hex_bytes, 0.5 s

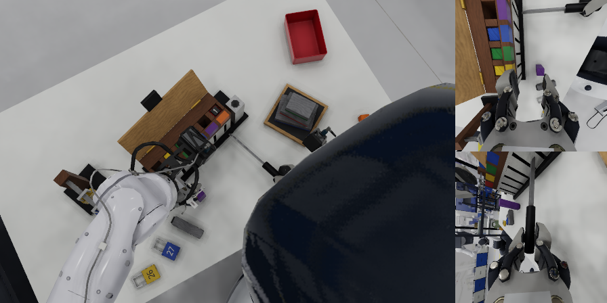R 121 971 124, -92 37 10, 38 83 42, 18. L -83 866 110, 29 91 31, 73 0 -69, 45. Camera 1023, 0 98 19, 100 0 0

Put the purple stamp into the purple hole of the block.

800800800800800800FFF6EE8BE8687FE7F67FA926
